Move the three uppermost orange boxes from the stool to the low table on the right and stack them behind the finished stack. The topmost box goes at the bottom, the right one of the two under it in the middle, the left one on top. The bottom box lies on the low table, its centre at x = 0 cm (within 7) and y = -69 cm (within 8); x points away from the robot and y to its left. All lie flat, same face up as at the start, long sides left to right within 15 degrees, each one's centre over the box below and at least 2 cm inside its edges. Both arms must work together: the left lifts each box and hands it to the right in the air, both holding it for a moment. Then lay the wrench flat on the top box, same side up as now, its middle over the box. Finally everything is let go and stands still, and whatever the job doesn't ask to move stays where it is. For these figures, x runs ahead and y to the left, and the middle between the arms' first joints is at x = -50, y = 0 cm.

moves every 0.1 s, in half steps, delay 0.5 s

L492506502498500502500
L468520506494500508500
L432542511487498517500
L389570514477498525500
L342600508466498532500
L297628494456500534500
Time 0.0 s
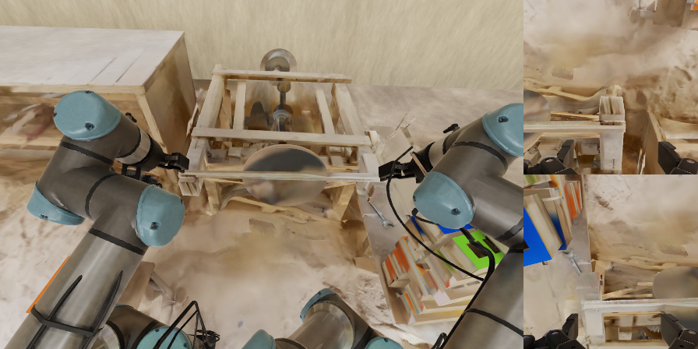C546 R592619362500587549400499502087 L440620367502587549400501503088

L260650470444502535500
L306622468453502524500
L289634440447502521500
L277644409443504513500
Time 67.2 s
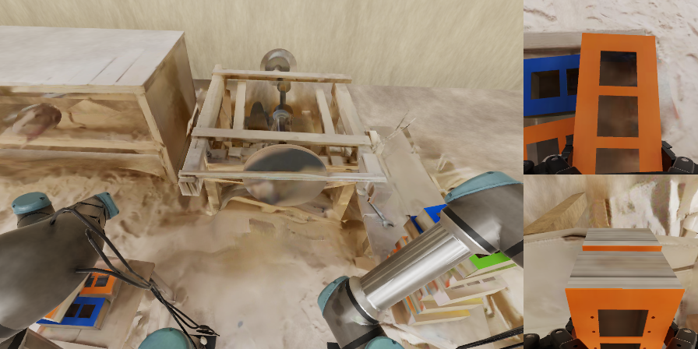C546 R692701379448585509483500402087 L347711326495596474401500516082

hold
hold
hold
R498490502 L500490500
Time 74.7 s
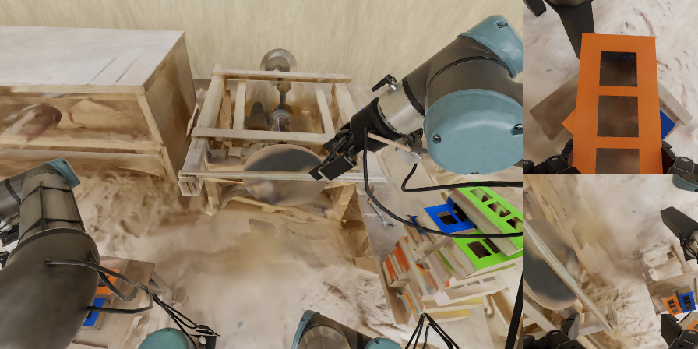C546 R531592345452584524456501410087 L356679324518596481427500432082

hold
hold
L500498506
L507492518500498502490
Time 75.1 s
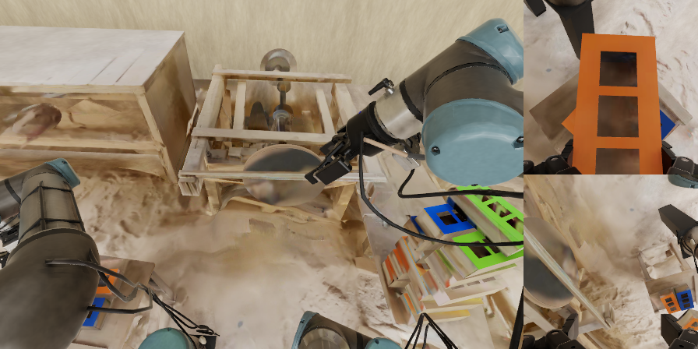C546 R530591344451584525455500411087 L356679324518596481427500432082

L518484539
L533472564502496504490
L551460592502494506490
L570448617502492508490
L593436640504490510490
L618426656504490510490
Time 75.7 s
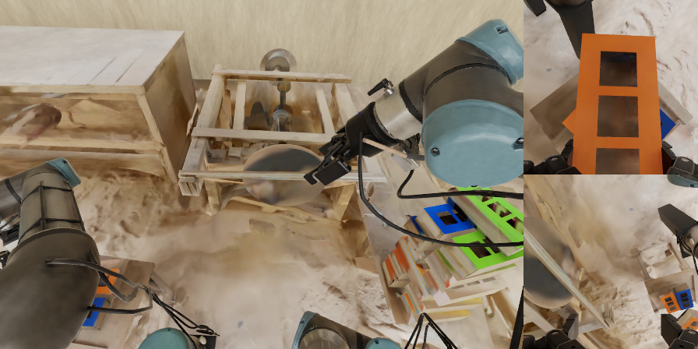C546 R529591344451584525455500411087 L356678325518597481427500431082

L644416667504488510490
L671406672506486508490
L639424629504490506490
L658418626506488506490
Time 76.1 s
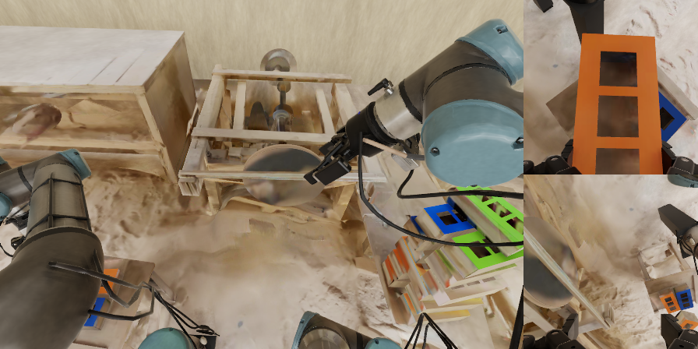C546 R530591344451584525455500411087 L362674336516597482429498430082

L682412621506488504490
L718398623506486504490
L681418595504488502490
L705410586504488502490
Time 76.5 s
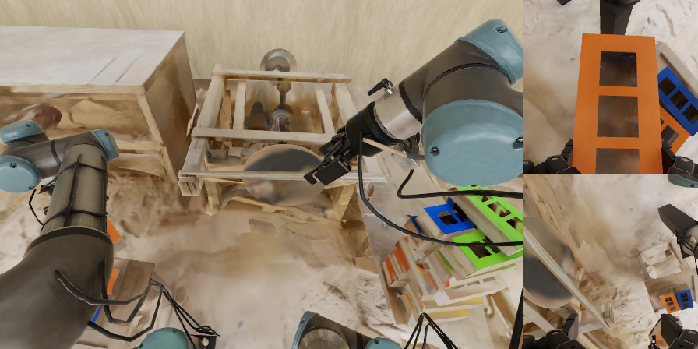C546 R530591344451584524455500411087 L380664357513598485433497426082

L726404573504486500490
L683422553504490500490
L708412542504488498490
L730404525504488498490
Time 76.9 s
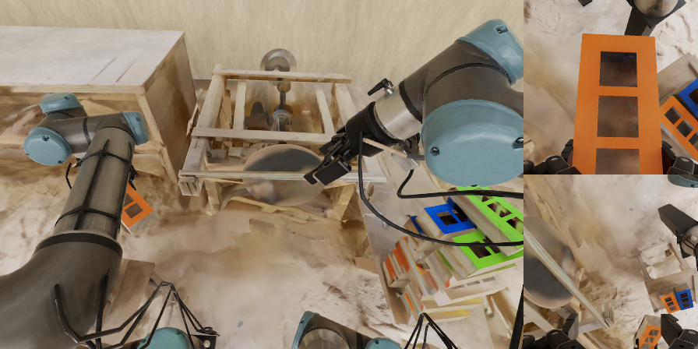C546 R530591344451584525455500411087 L401653371512599487437498423082

L685422515502490498490
L708412500502488496490
L721404481500488494490
L742394462500486494490
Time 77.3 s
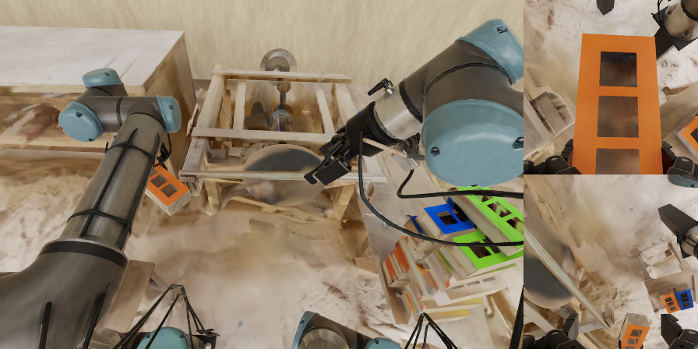C546 R530591344451584525455500411087 L425643380512599489441499420082

L692416462500490494490
L694414446498490494490
L689414431498490494490
L694408414496488492490
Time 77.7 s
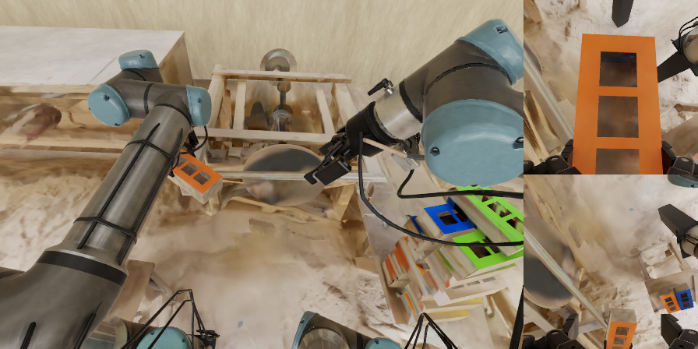C546 R530591344451584525455500411087 L450633382514599491444500417082

L691406400494488492490
L677410393494490492490
L657416392492490492490
L631426397492492494490
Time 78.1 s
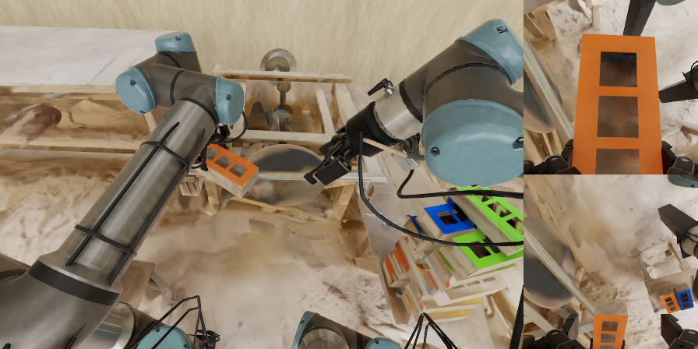C546 R530591344451584525455500411087 L475622377516598491448501414082

L606438409492494496490
L580450424494494496490
L557464443496496498490
L534476462
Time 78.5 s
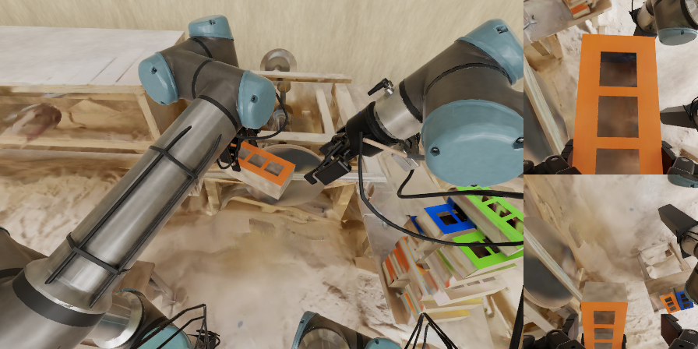C546 R530591344451584525455500411087 L498611365520597490453500412082

L519486477
L509492488
L504494494
L502496496
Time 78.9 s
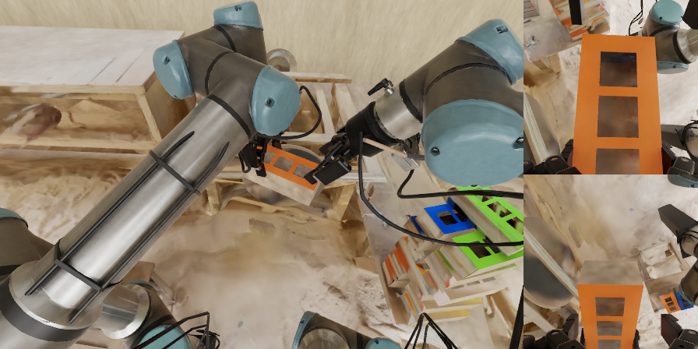C546 R530591344451584525455500411087 L511604355522597487455498411082

hold
hold
hold
hold
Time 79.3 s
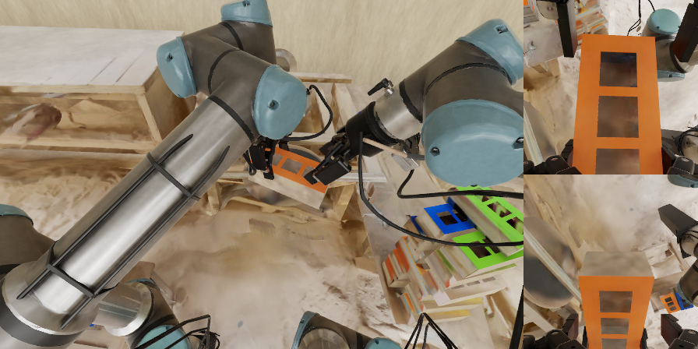C546 R530591344451584525455500411087 L513603352522597487456498410082

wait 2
R496510504500500502500
R494518508500500504500
R494520508
R490524508
R488524509500500504500
R486524509
R486524507
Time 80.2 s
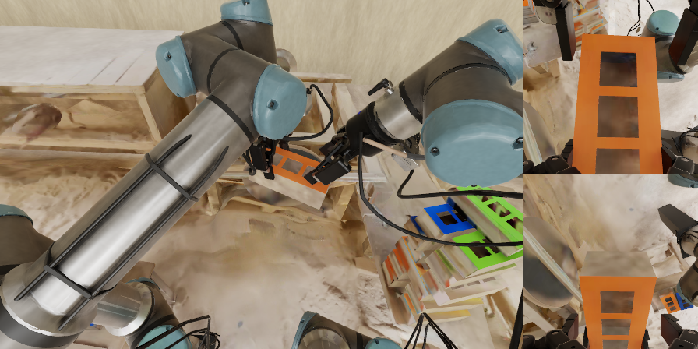C546 R529592344451584525455500411087 L513602352522597487456498410082

R486522507
R486522507
R486520507
R488518505
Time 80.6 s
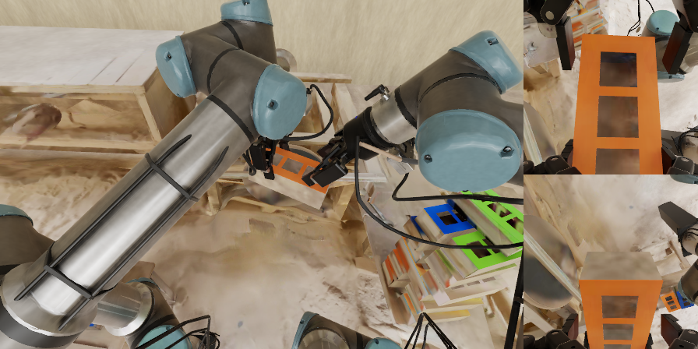C546 R528595345450583525455499411087 L513602352522597487456498410082

R488516505
R490516504
R490514504
R492514504
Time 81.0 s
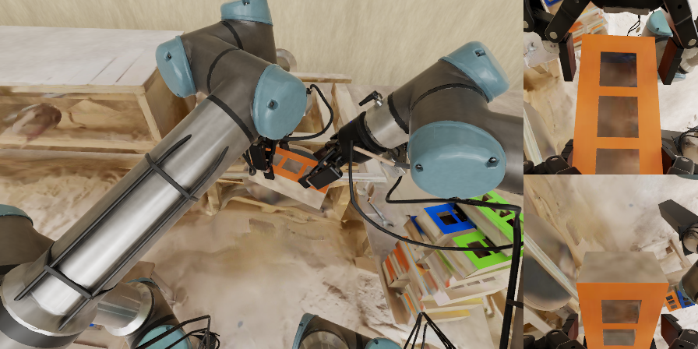C546 R527597346449583525455499411087 L513602352522597487456498410082

R492512502
R494510502
R494510502
R496508502
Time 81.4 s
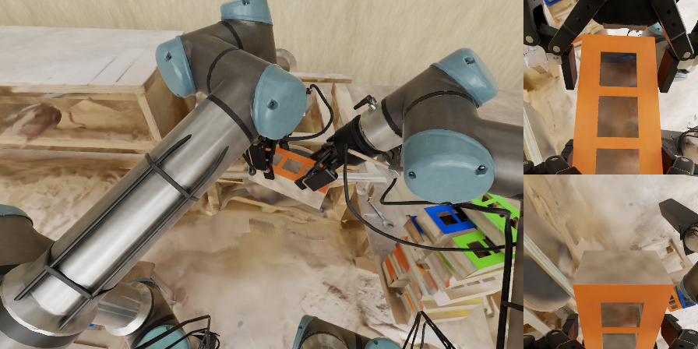C546 R526599347449582525455499411087 L513602352522597487456498410082

R496508502
R496508502
R496508502
R494508502
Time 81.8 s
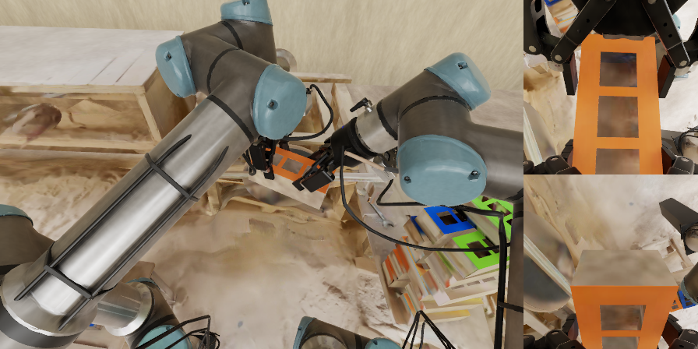C546 R525600347449582525455499411087 L513602352522597487456498410082

R494508502
R494508502
R496508502
R496508502
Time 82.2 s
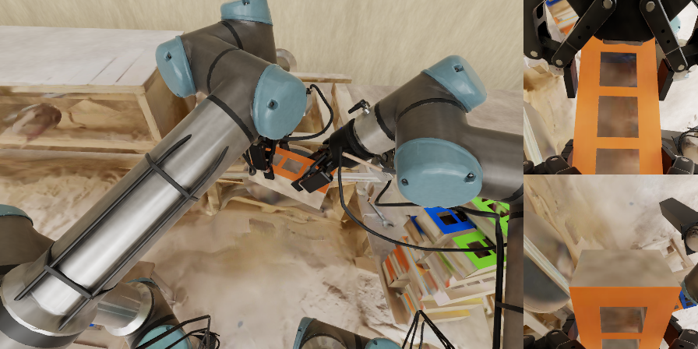C546 R524601347449582525455499411087 L513602352522597487456498410082

R496508502
R496506500
R498506500500498500482
R498504500500498500482
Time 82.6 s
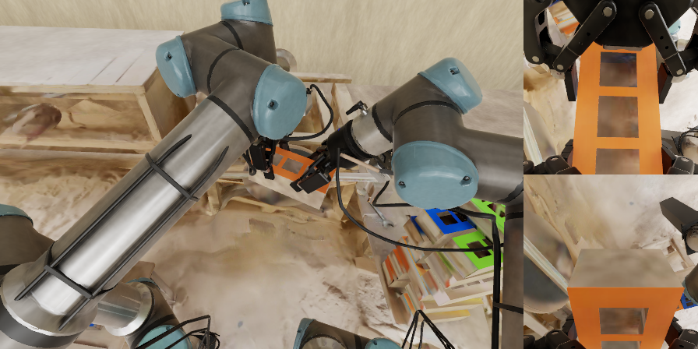C546 R524602348449582525455499411087 L513602352522597487456498410082

R500502500500498500482
hold
R500502500500500500487
R500502500500500500487
